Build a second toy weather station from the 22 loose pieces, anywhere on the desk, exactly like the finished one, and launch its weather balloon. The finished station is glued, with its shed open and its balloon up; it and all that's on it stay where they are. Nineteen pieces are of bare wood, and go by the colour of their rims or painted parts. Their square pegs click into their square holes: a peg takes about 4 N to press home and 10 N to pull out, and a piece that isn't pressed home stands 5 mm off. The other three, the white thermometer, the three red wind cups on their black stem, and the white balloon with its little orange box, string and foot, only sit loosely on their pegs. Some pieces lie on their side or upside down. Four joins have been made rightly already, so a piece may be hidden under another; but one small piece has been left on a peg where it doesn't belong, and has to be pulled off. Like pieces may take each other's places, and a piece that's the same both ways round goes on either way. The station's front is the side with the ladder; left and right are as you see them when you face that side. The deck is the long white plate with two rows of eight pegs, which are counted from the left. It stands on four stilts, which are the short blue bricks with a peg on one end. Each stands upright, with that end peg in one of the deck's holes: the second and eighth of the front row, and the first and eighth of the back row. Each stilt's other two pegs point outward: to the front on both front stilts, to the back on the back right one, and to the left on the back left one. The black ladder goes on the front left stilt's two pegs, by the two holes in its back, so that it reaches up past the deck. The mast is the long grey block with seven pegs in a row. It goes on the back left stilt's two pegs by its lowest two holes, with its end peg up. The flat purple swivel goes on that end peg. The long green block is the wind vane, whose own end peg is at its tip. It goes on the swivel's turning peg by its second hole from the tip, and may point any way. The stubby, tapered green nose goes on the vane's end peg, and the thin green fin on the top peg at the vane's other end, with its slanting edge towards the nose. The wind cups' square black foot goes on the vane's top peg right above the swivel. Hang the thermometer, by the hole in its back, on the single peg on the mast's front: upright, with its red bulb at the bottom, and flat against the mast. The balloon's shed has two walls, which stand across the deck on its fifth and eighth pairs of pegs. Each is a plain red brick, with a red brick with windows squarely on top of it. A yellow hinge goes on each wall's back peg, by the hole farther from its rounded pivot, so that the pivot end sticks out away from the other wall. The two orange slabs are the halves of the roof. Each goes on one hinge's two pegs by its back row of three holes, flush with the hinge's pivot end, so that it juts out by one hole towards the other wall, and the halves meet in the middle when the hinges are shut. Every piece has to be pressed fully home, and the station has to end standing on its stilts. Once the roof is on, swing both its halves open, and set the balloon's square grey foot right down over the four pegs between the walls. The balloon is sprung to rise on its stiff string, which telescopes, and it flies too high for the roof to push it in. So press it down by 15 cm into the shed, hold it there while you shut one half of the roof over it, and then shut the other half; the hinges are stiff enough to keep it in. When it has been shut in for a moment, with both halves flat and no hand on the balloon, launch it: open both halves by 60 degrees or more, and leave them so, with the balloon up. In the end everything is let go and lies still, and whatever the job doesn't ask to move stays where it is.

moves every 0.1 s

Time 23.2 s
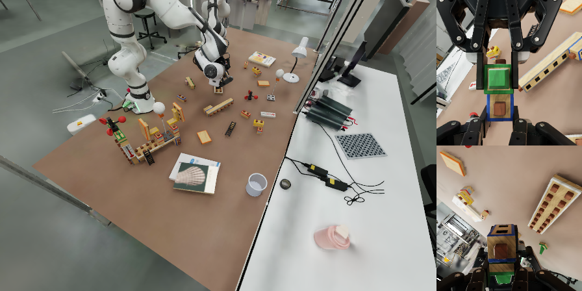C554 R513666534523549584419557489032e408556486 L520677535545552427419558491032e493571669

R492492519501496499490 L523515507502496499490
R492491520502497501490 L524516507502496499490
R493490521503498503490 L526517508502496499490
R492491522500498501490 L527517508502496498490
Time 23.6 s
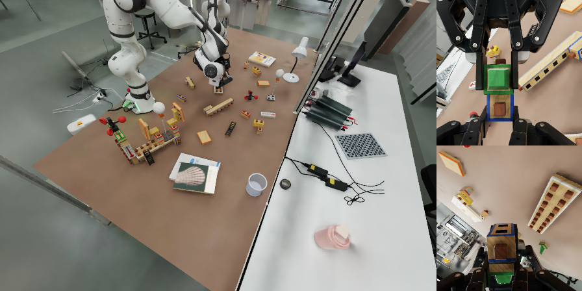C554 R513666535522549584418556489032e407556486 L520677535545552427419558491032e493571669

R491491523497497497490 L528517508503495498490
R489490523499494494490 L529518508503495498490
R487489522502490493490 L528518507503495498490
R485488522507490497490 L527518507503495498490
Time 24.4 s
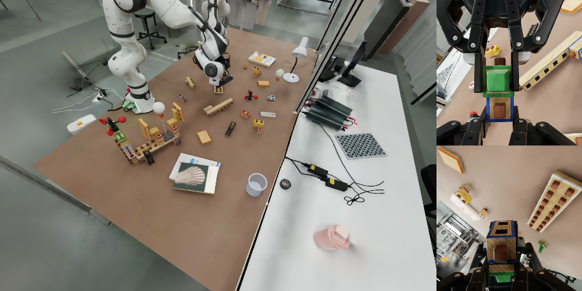C554 R512665536521549585419557488032e407556487 L520677535545552427419558491032e493571669

R492492523498498498490 L533520509503494498490
R490491522499494495490 L532520509503495498490
R487491520502491493490 L531520508503495498490
R487490519504492496490 L529519507503495498490
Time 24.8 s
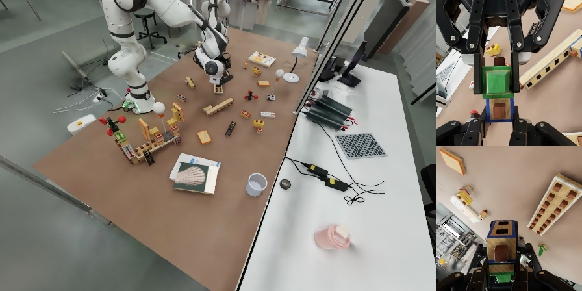C554 R513666537522551583420558486032e407556487 L521678536546552428419558491032e494571669

R487489519506494500490 L529519507503495498490
R488489519506495501490 L529519507503495498490
R488489519506495501490 L529519507503495498490
R488489519506495501490 L529519507503495498490
R488489519506495501490 L529519507503495498490
R488489519506495501490 L529519507503495498490
R488489519505495501490 L529519507503495498490
R488489519505495501490 L529519507503495498490
R488489518505495500490 L529519507503495498490
R488489518505495500490 L529519507503495498490
R488489518505495500490 L529519507503495498490
R488489518505495500490 L529519507503495498490
R488490518505495500490 L529519507503495498490
R488490518505495500490 L529519507503495498490
R500500500500500500490 L500500500500500500490
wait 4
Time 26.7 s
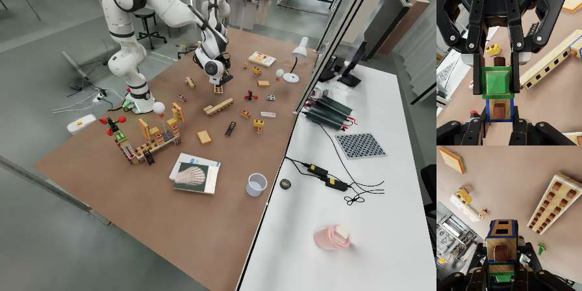C554 R513665537522551583420558486032e407556487 L521678536545552428419558491032e494571669

hold
L501500500500500500514
L501500500500500500513
L502500500500500500513
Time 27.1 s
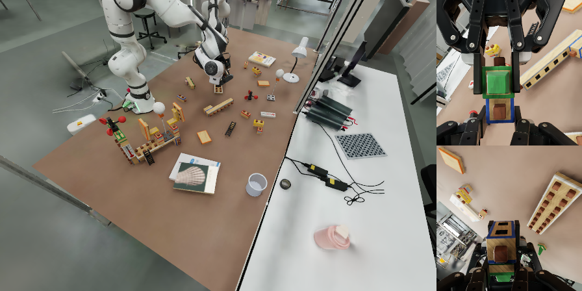C554 R513665537522550584420558486032e407556487 L521678536545552428419558491041e494571669

L501500500500500500507
hold
R501501502 L496500499
R501502501 L495500499
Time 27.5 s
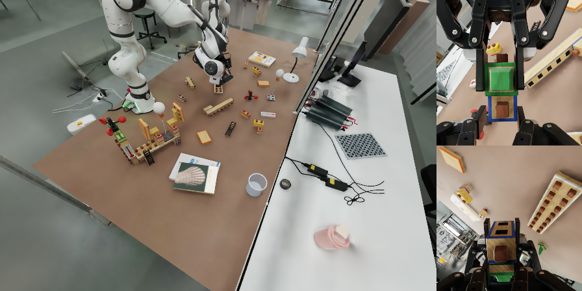C554 R513665537522550584420558486032e406556487 L522678536546552428419558490044e494571669

R501502500 L496499499
R501502500 L496499499
R501502499 L496499499
R501502499 L496499499
R501502499 L492494507
R501502499 L487488515
R501502499 L482482524500501497500
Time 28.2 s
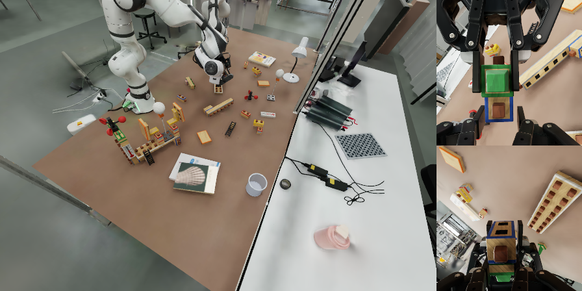C554 R513665537522550584420558486032e406556487 L520677537545552428419557491044e494570670

R501502499 L478476532499502493500
R501502499 L472475534498505484510
R501502500 L468476534497507476510
R501502500 L464479532497509470510
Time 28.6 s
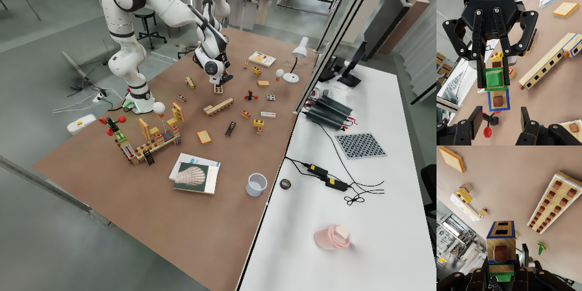C554 R513665537522550584420558486032e406556487 L513671544549543424428569493054e491565677

R501502500 L463482530497509467500
R502502500502503504490 L467485526497507468500
R503502499504506509490 L472486523498506470500
R504503499507511516490 L479487519499504475500
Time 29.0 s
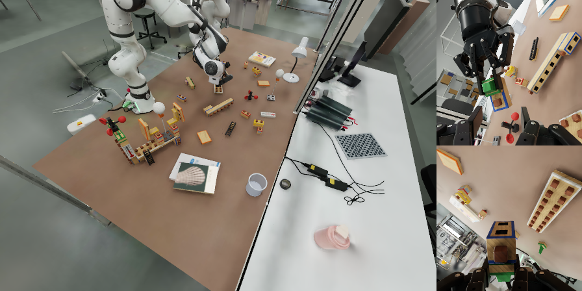C554 R512665537522550584417554489032e407556487 L502667550553524419452587495054e485564680

R506503500510514522490 L484489515499503478500
R507504500513517526490 L492491510500502485500
R509504501516518528490 L497495506501501491500
R509504501517519530490 L501497504501500495500
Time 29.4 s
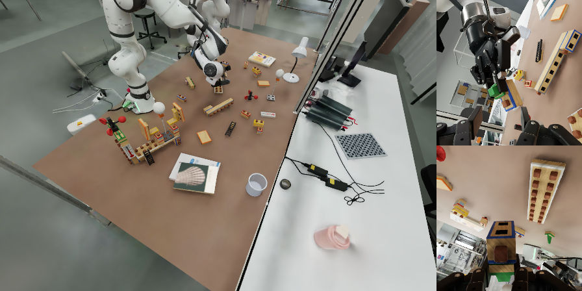C554 R513666537522549585405531507032e407556487 L498665553554517417463593495054e482564681

R510504501518519530490 L502498502501500496500
R510503501518518531490 L502498502501500497500
R511502501518518531490 L502498502501500497500
R512501500518518531490 L502498503
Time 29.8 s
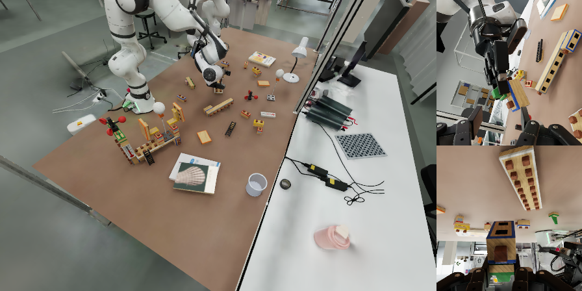C554 R513668537523544587404498527032e410557486 L498665553554516417464593495054e482564681

R513501500519517531490 L502499503
R513501500519517531490 L502499503
R514501500519516531490 L502499503
R515501500519516531490 L502498502
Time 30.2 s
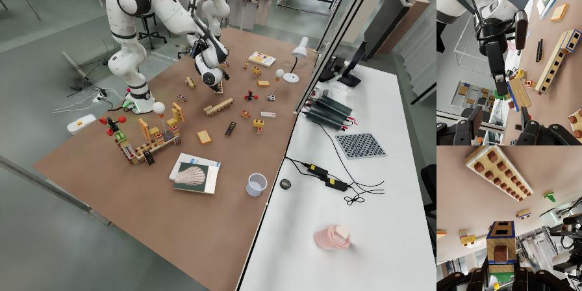C554 R514669536524539589416463539032e412558485 L498665553554516417464593495054e482564681

R516501500519516532490 L502498502
R516501499520515532490 L501498502
R516501499520514532490 L501499502
R516501499520514532490 L501499502
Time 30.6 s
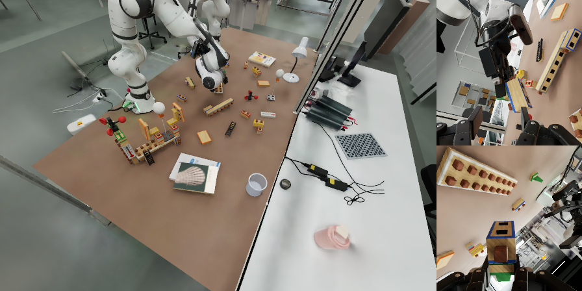C554 R515670536525534591440432542032e415560483 L498665553554516417464593495054e482564681

R517501499520514532490 L501499502
R517501499520513532490 L501499502
R516501499520513532490 L501499502
R516501499520512533490 L501499502
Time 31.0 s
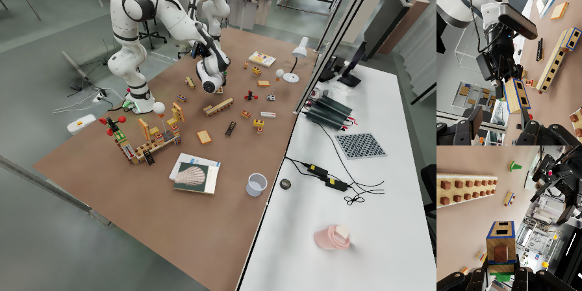C554 R516671536526528592472411535032e418562481 L499665553554516418465594495054e482564681

R516501499520512533490 L501499502
R516501499520511533490 L504500495
R516501498520511532490 L508501487
R516501498519509529490 L514503478
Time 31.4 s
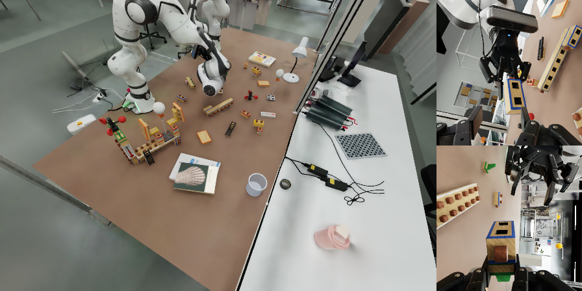C554 R517672536527523594507403522032e421564480 L500665553555515418467594495054e482564681

R516501498517508526490 L517506469
R515500498515507522490 L518509464
R515500499513506518490 L518514461
R513498499510505511490 L514515464
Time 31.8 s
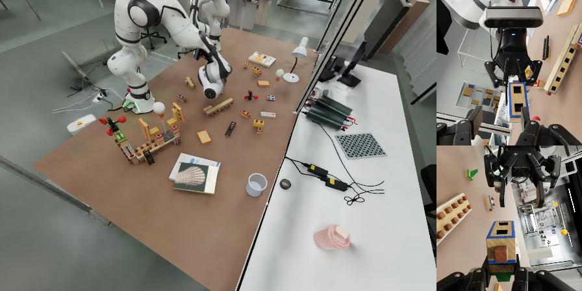C554 R518673536527519594529405511032e423565478 L506664547555514418467594494054e483565678

R512498499508504506490 L510515469
R511497499506503503490 L505513476
R511497499506503502490 L502511482
R511497499505503501490 L500510486
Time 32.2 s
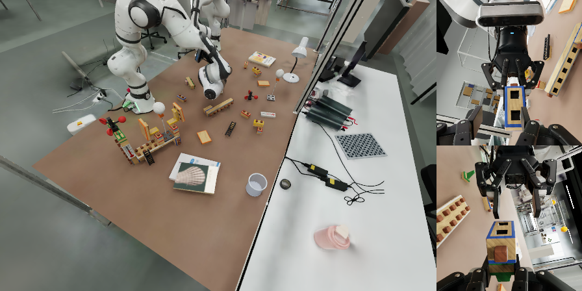C554 R518673536528519594532406509032e424566478 L507665543555514418468594494054e483568675

R511497499505502501490 L500509488
R511497499505502501490 L500508488
R510497499505502501490 L500508488
R510497499505502501490 L500508488
R510497499505502501490 L500508488
R510498499505502501490 L500509488
R510498499505502501490 L501508489
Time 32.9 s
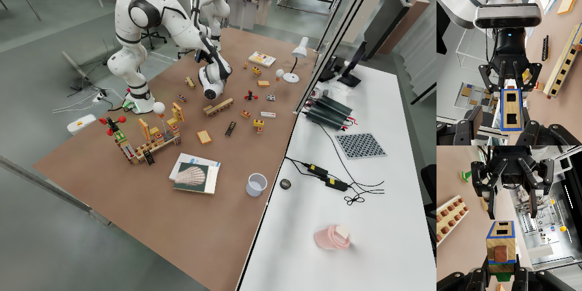C554 R519672536528518594533406508032e424566478 L507666541555515418467594495054e483568674

R510499499504502501490 L501507492
R509499499503502500490 L500505495
R508498500503502500490 L499504496
R507498500503502500490 L499502497
